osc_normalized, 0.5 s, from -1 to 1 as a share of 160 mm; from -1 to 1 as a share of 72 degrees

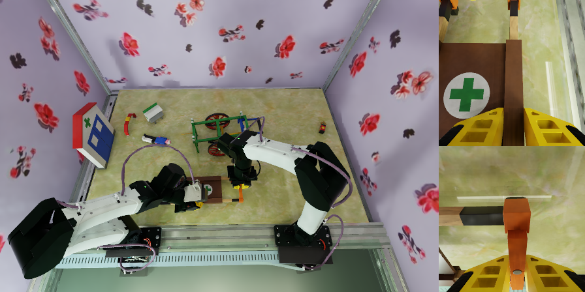R 175 -87 60, -24 1 -97, 3 -100 -2, 12. L 121 65 57, 2 -71 -71, -100 -3 0, 17. Camera -106 -5 847, 50 -1 -86, -1 -100 0

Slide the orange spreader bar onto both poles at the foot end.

[0.004, 0.060, -0.002, -0.001, 0.000, 0.000, 1.00, 0.000, 0.001, -0.002, 0.000, 0.000, 0.000, 1.00]
